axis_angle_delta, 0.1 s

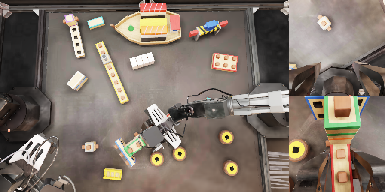R -89 11 58, -40 59 -70, 83 56 1, 31. L -124 293 178, 0 -1 -100, -81 58 0, 58. Camera -29 15 697, 13 0 -99, -1 -100 0

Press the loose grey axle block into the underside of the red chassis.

right position: 0.0 -0.1 -0.7; rotation: -0.90 -0.07 -0.42 0.2; gripper: 0.0
left position: 0.0 0.0 0.0; gripper: 5.8
